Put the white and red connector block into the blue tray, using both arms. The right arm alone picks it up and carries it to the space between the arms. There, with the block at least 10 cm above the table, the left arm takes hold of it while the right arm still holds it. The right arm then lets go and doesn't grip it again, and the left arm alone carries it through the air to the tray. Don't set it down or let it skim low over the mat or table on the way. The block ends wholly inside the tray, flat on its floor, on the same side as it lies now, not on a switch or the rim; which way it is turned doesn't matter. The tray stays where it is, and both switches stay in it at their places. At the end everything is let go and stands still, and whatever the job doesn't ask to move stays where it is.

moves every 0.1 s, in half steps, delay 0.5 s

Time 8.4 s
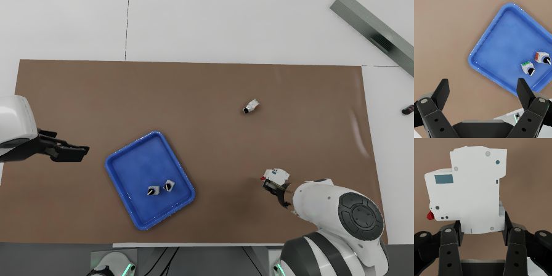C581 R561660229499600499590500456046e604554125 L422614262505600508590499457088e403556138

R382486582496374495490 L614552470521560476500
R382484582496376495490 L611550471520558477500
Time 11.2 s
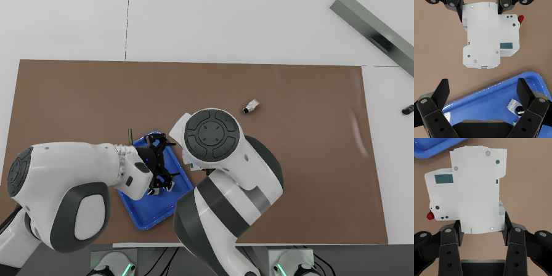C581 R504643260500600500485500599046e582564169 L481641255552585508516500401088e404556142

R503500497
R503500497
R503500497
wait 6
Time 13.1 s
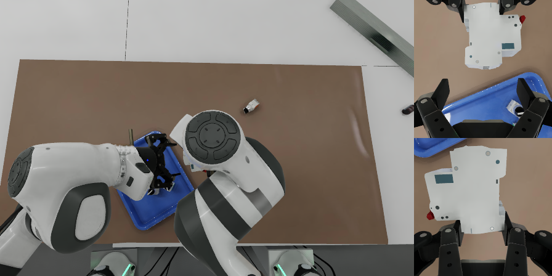C581 R504643259500600500485500599046e582564169 L482641254553585508516500401088e404556142

L532506513498494501500
L521506512498494501500
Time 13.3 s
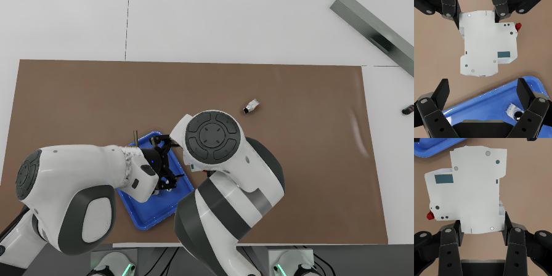C581 R504643259500600500485500599046e582564169 L486641253553585508514501401088e405556142

L514504510
L511504509
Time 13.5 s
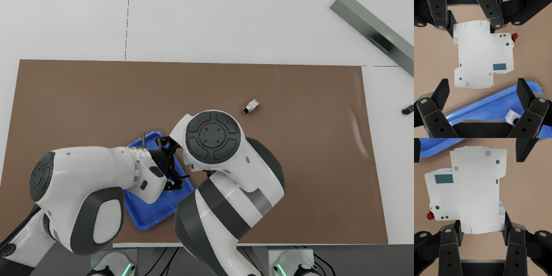C581 R504643259500600500485500599046e582564169 L490642253553585508514501401088e406556143

L511504507
L511504507
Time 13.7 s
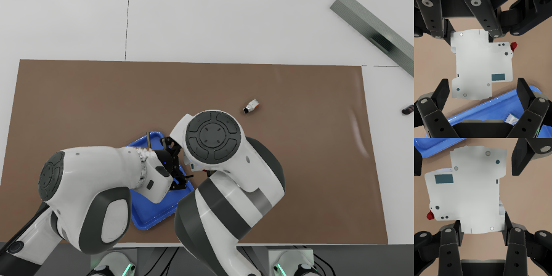C581 R504643259500600500485500599046e582564169 L492642253553585508514501401088e407556144

L509506508
L506506506
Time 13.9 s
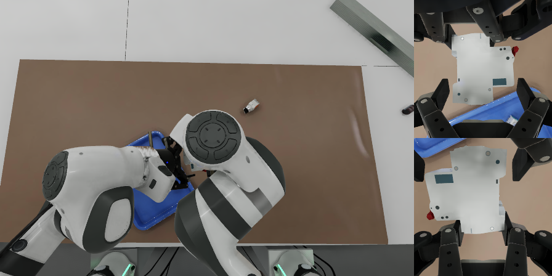C581 R504643259500600500485500599046e582564169 L492643254553585509515501401088e407557145

L502504506
L499502503499500503460
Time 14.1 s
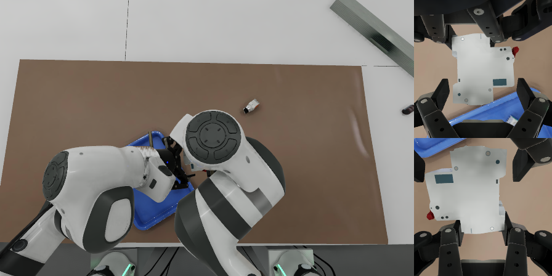C581 R504643259500600500485500599046e582564169 L492642254553584509515501401088e407557145

L496500501501500502460
L496498499501502502460
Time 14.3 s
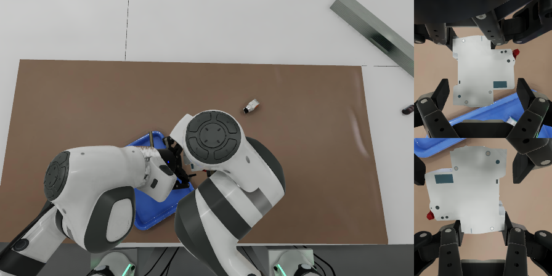C581 R504643259500600500485500599046e582564169 L494643254553584509516500401088e408557145

R497502497 L494498500501500502460
R496502495 L492498501501500502460
